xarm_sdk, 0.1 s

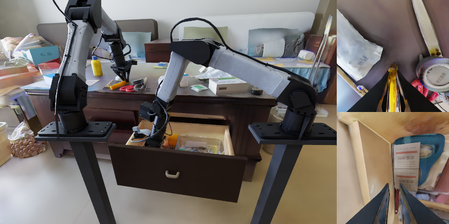R 147 126 306, -27 29 -92, 93 -16 -32, 23. L 491 302 544, 16 -10 -98, -43 -90 2, 16. Camera -408 1 801, 89 7 -45, 6 -100 -3
right.set_servo_cartesian([146.5, 125.8, 306.1, -160.5, -13.3, 75.5])
right.set_gripper_position(198)
left.set_servo_cartesian([490.8, 302.5, 544.3, 178.6, -11.0, -25.4])
left.set_gripper_position(139)

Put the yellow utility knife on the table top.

right.set_servo_cartesian([146.5, 125.8, 306.1, -160.6, -13.4, 75.5])
right.set_gripper_position(193)
left.set_servo_cartesian([492.2, 302.5, 545.3, 179.1, -11.5, -25.6])
left.set_gripper_position(0)
